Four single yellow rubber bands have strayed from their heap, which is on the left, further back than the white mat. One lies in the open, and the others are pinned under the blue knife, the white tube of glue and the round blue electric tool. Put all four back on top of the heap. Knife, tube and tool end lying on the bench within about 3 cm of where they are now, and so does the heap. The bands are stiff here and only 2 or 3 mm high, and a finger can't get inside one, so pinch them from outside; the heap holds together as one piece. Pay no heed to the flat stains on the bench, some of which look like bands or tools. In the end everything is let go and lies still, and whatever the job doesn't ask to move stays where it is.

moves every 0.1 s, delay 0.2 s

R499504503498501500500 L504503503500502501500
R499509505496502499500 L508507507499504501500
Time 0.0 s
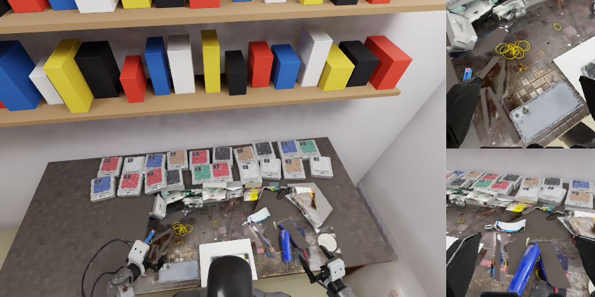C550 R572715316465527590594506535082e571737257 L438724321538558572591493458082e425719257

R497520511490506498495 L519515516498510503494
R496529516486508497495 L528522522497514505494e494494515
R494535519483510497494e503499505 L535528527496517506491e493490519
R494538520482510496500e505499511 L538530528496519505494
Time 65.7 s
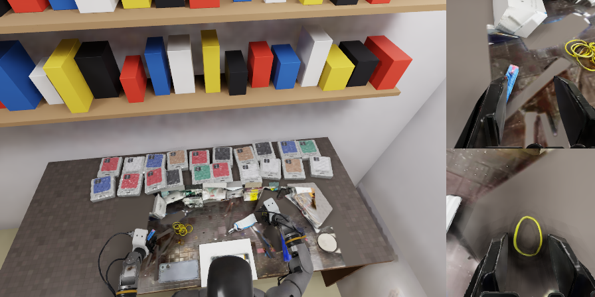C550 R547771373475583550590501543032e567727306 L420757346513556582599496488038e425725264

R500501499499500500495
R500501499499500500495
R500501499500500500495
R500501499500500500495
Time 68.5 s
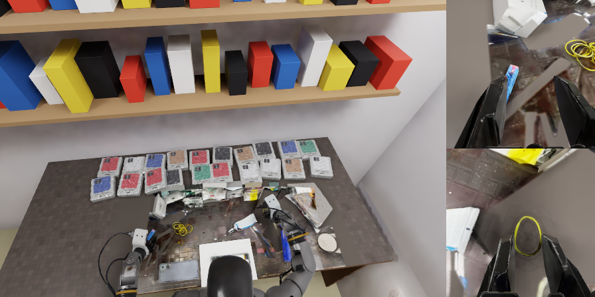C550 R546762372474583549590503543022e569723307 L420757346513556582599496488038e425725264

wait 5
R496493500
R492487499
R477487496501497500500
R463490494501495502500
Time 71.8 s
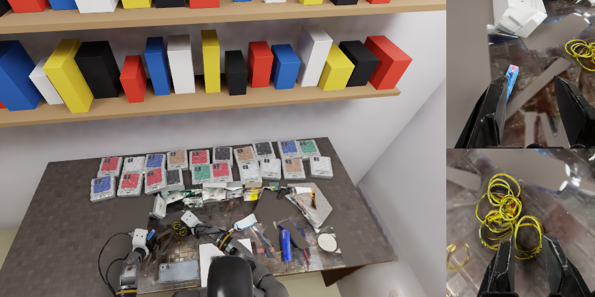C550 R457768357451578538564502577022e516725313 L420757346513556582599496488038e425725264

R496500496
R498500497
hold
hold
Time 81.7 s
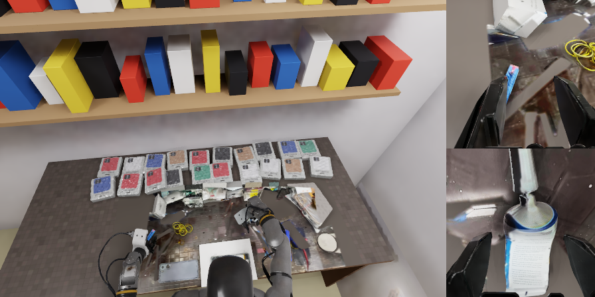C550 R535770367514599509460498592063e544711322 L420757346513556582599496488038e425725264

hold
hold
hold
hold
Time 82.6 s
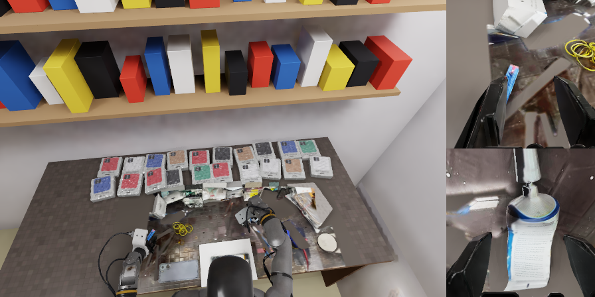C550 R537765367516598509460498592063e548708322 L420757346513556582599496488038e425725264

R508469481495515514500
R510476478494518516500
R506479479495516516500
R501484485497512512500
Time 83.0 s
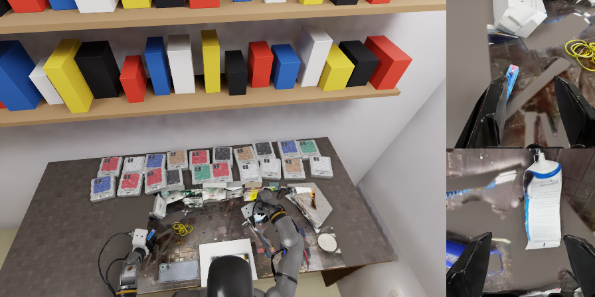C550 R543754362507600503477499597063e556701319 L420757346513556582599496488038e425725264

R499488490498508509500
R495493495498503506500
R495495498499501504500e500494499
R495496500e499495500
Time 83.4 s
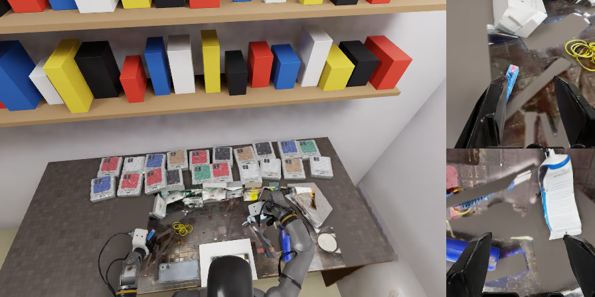C550 R545750358497600499489500599063e562698316 L420757346513556582599496488038e425725264

R496497500
R497499500
R496498501
R496498501
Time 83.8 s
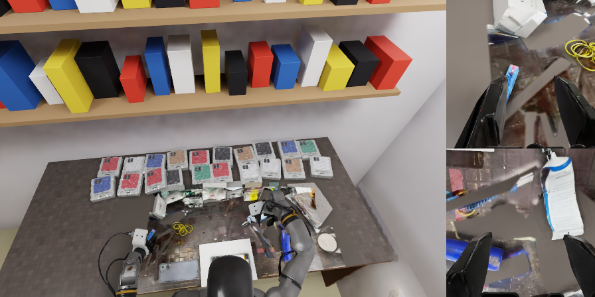C550 R545749357497600498489501599063e562697316 L420757346513556582599496488038e425725264

R497498501
R498499501
hold
hold
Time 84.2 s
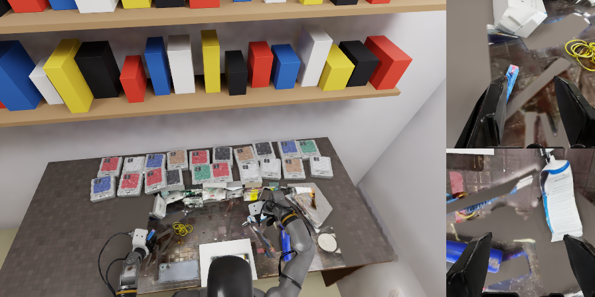C550 R544749358495600498489501599063e562697316 L420757346513556582599496488038e425725264

hold
hold
hold
hold
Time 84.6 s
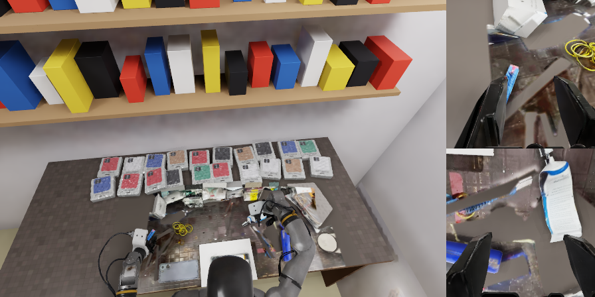C550 R544749358495600498489501599063e562697316 L420757346513556582599496488038e425725264

hold
hold
hold
hold
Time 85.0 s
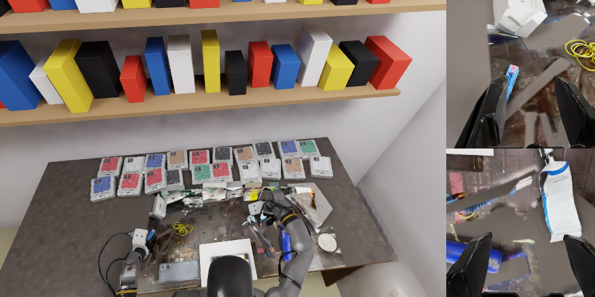C550 R544749358495600498489501599063e562697316 L420757346513556582599496488038e425725264

hold
hold
hold
hold
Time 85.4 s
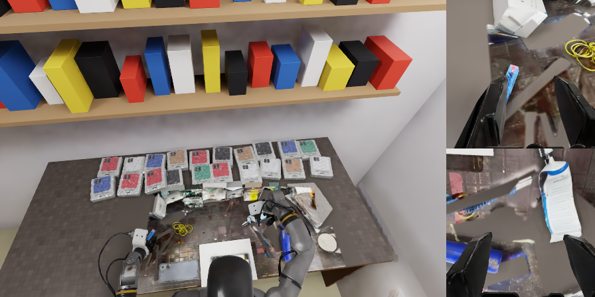C550 R544749358495600498489501599063e562697316 L420757346513556582599496488038e425725264

done
